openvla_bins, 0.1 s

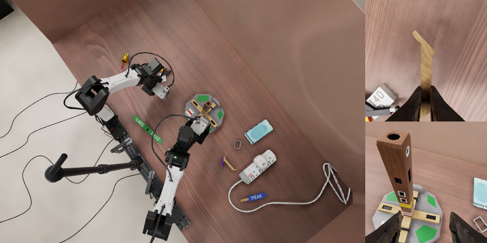R 95 2 1194, 56 -57 60, 78 60 -17, 48. L -123 -161 1395, 30 24 92, -60 80 -1, 10. Camera 1406, 0 -15 -99

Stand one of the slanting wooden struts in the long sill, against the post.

129 130 123 128 124 127 126 137 134 125 130 138 137 0
